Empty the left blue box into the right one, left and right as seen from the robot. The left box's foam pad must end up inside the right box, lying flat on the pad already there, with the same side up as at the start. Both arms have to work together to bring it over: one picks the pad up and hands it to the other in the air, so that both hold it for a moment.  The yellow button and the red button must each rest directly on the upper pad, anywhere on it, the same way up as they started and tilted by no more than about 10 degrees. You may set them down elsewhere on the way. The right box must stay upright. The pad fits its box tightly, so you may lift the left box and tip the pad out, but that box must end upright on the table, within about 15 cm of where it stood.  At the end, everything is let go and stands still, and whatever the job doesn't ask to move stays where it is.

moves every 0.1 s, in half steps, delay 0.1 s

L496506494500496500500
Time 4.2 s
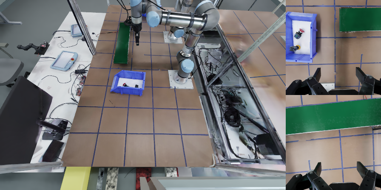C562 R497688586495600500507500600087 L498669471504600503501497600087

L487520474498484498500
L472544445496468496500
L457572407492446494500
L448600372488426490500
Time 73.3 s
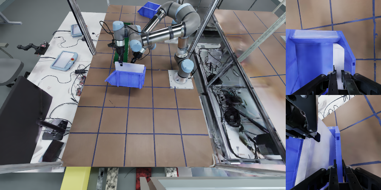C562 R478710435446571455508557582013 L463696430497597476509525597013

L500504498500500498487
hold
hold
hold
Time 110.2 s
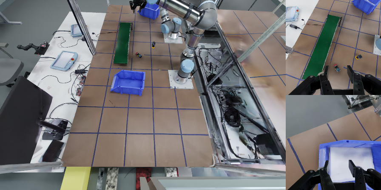C562 R516711788537591521585476453053 L495635528487590542595500530051

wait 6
L497510478492498498500
L492530422474496493500
L489552348450496486500
L493562284429498478500
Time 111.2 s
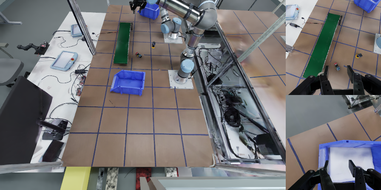C562 R516711788537591521585476453053 L495636525487591539595500530051

L500560254421500474500
L509544278429502476500
L509528340449502482500
L509514400470502487500
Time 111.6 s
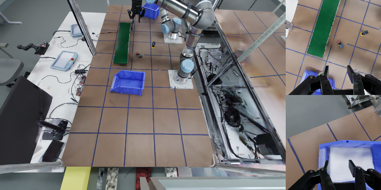C562 R516711788537591521585476453053 L494643499496599510595501531051

L504506446484502493500
L501504474492500496500
L500502488
L500502494
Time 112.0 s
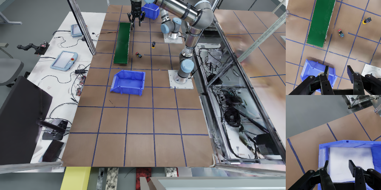C562 R516711788537591521585476453053 L495644490500600500595500530051

hold
hold
hold
hold
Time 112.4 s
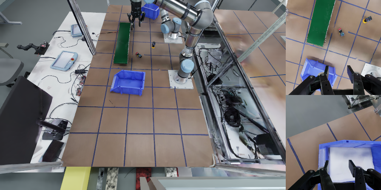C562 R516711788537591521585476453053 L495644489500600499595500530051

hold
R484500489500498500500
R442504454500492502500
R381508400498482506500
R314512328498472510500
R337508345498476510500
R295510282498468512500
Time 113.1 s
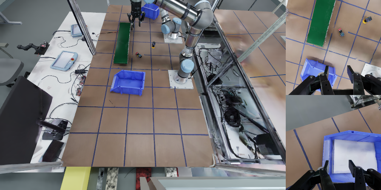C562 R504712778534591522588477459053 L495644490500600500595500530051

R346508329498476510500
R308512254496466512500
R356508304498472510500
R323512219496462514500
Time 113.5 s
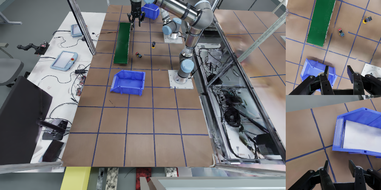C562 R482714755527593525593481470053 L495644490500600500595500530051

R367508276496470510500
R344512189494462514500
R384508256494470510500
R418506315496478508500
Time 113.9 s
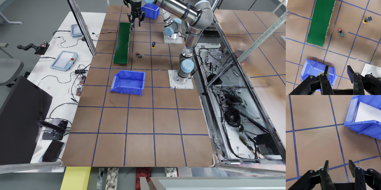C562 R463716724519594527598485484053 L495644490500600500595500530051

R412508241492470510500
R435506296494476508500
R424510192490464510500
R446508254492472508500
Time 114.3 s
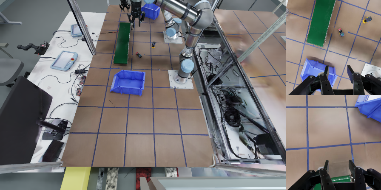C562 R452717697512596526599488495053 L495644490500600500595500530051

R452510179490462510500
R470508251492472508500
R482510196490466508500
R493506270492474506500
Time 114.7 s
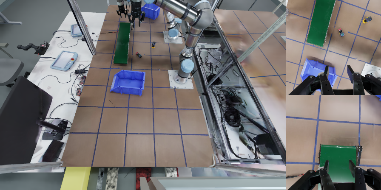C562 R446719663506597524599492509053 L495644490500600500595500530051

R509508232490468506500
R512504300494476506500
R525506279492474506500
R531506289492476506500
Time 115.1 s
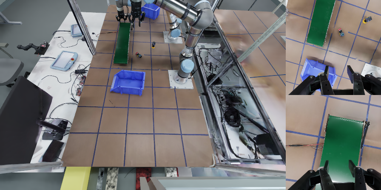C562 R446720633500598521598495521053 L495644490500600500595500530051

R532504321492478504500
R526502371494484502500
R518500421496490502500
R511498458
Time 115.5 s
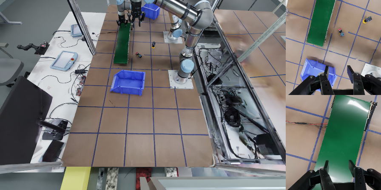C562 R449721612497598518595497530053 L495644490500600500595500530051

R505498480
R504498490
R502498496
hold
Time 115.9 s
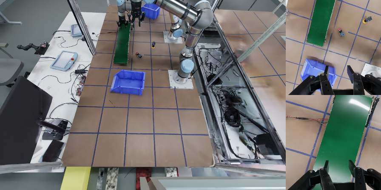C562 R450721608496598517595498532053 L495644490500600500595500530051

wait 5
R507506474500496498500
R529522399496486498500
R570542298490472496500
R568540310490474496500
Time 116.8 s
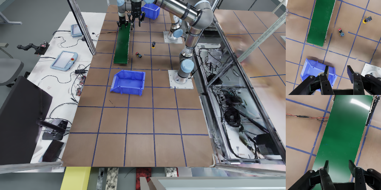C562 R451721604496599517594498534053 L495644490500600500595500530051

R616556232486462496500
R595544291490472496500
R650558231486460494500
R623546292490470496500
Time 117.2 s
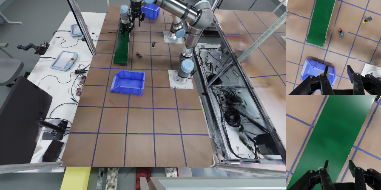C562 R462727576496599511589499546053 L495644490500600500595500530050

R678558248486460492500
R642544309490468494500
R683550286488462492500
R643538343492472494500
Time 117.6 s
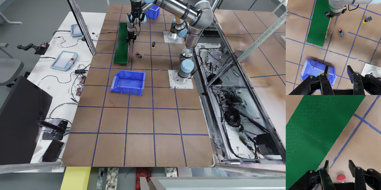C562 R479733548497600506581499558053 L495644490500600500595500530050

R661540341490470492500
R642532371492474494500
R607524407494482496500
R572516440496488496500
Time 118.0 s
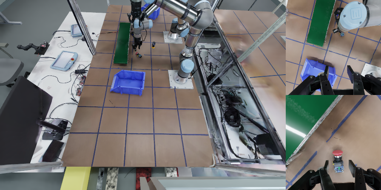C562 R498738529499600501573500568053 L495644490500600500595500530050

R541508467498494498500
R519504483
R510502492
R504502496
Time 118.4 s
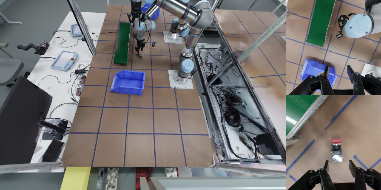C562 R504739524500600500571500571053 L495644490500600500595500530050

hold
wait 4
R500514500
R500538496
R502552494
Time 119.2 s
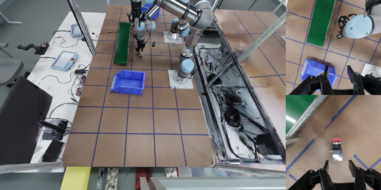C562 R505740523500600500571500571053 L495644490500600500595500530050

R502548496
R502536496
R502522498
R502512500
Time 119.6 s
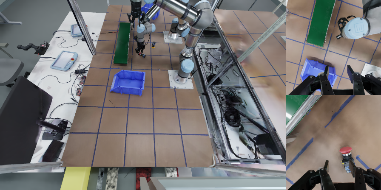C562 R505745523500600500571500571053 L495644490500600500595500530050

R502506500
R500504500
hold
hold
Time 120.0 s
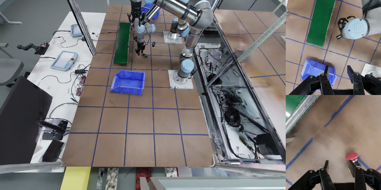C562 R505746523500600500571500571053 L495644490500600500595500530050

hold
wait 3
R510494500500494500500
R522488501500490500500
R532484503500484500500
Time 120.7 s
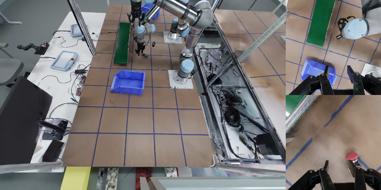C562 R505746523500600500570500571053 L495644490500600500595500530050

R536482505500484500500
R540484505500482500500
R542488505500482500500
R544492505500482500500
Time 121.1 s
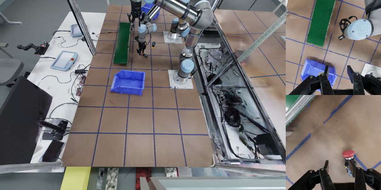C562 R509744523500600500566500576053 L495644490500600500595500530050

R542496505500482500500
R538496505500482500500
R536498505500484500500
R532498505500486502500
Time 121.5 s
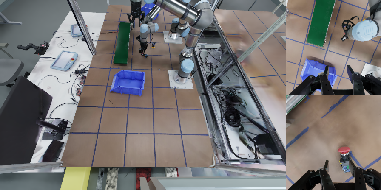C562 R514744523501600500560499580053 L495644490500600500595500530050

R530498503500488502500
R526498503500488502500
R522498503500490500500
R520500503500492500500
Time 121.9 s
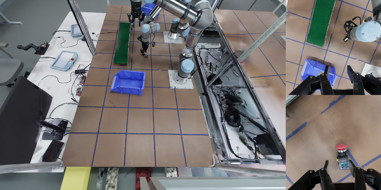C562 R517744524500600500555500583053 L495644490500600500595500530050

R518500503498492500500
R516502501498492500500
R516502501498494500500
R514502502500494500500
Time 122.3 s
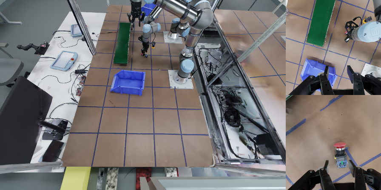C562 R519744524500600500553500585053 L495644490500600500595500530050

R514502502
R512502502500494500500
R512500502
R510500502
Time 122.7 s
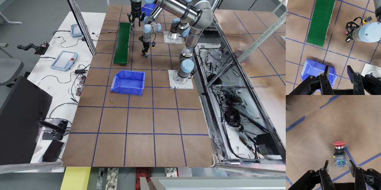C562 R521745524500600500551500586053 L495644490500600500595500530050

R510500502
R510500500500496500500
R510500500
R508500500500496500500
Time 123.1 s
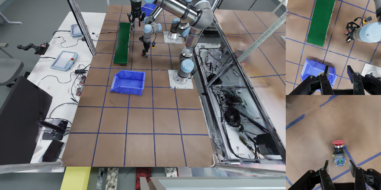C562 R522745524500600500549499587053 L495644490500600500595500530050

R508500502
R508502502500496502500
R508502502
R510502502498496502500
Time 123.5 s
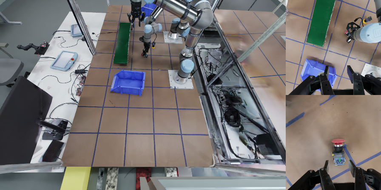C562 R523745524500600501548499588053 L495644490500600500595500530050

R508500502
R506500502
R504498500
hold
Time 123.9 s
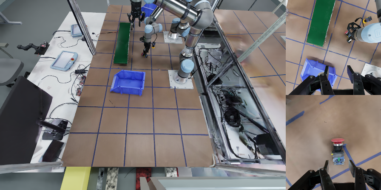C562 R524746524500600500547500588053 L495644490500600500595500530050

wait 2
R502500500
R502504500
R502506500500498500500
R500508500
R500510500
R500512500
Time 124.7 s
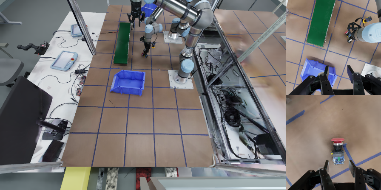C562 R524746524499600500546501589053 L495644490500600500595500530050

R502514502
R502516502
R502516502
R502516500
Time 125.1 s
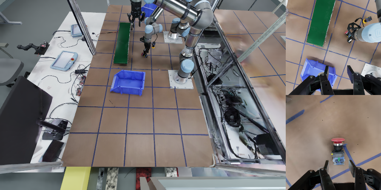C562 R524747524499600499546501589053 L495644490500600500595500530050

R502514500
R502514500
R502514500
R502514500
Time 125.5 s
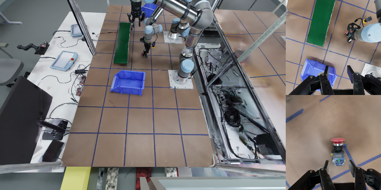C562 R524748524499600499546501589053 L495644490500600500595500530050

R502514500502498498500
R502516502
R502518502
R500518500
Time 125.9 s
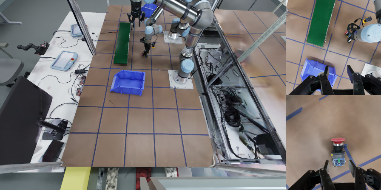C562 R524749524500600500546500589053 L495644490500600500595500530050

R500520500
R500522500
R500522502
R500524502
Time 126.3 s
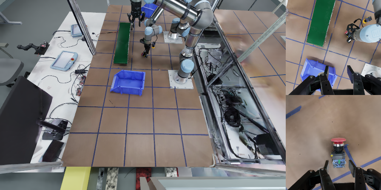C562 R524751524500600500545500589053 L495644490500600500595500530050

R500522502
R500520502
R500514502500500500460
R500508502500500500460
